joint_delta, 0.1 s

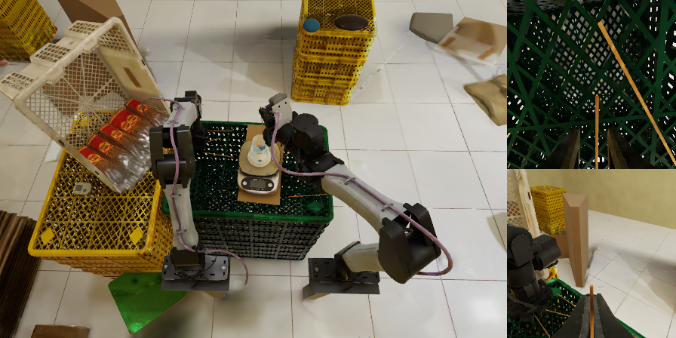R joints 33 79 54 18 -3 -1, 376 27 312, 80 59 -13, 60 -80 1, 2. L joints 4 129 99 -60 0 -77, 426 258 27, -1 0 -100, 99 -17 -1, 19. Camera -142 39 958, 46 2 -89, 2 -100 -1

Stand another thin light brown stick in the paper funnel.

R521569506569543513499 L499505490522500500499
